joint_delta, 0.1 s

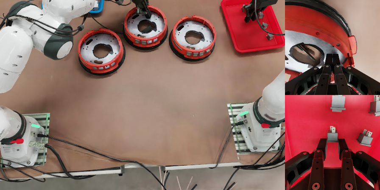R joints 15 25 -23 -123 10 139 -28, 524 -608 28, -13 -3 -99, 24 -97 -1, 24. L joints -46 61 9 -59 -38 126 -92, 568 -73 48, -11 -39 -92, 94 -33 3, 0. Camera -249 8 1085, 34 -2 -94, -7 -100 0

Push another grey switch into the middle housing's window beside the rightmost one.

R507481491499489483509476 L502512495486496510515499
